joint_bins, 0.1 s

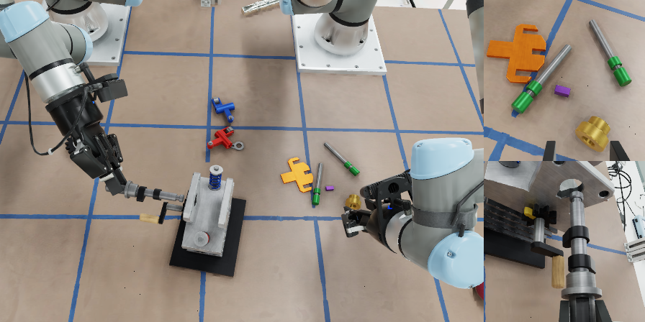R joints 84 -76 137 -197 -57 -87, 558 -157 166, 67 46 -58, 70 -13 70, 20. L joints -82 -128 -78 -99 90 167, 556 314 66, -59 -9 -81, -31 94 12, 42. Camera 866 18 799, -50 6 -87, 2 100 6

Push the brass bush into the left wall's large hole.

128 128 128 128 128 128 24 125 129 125 133 134 144 121
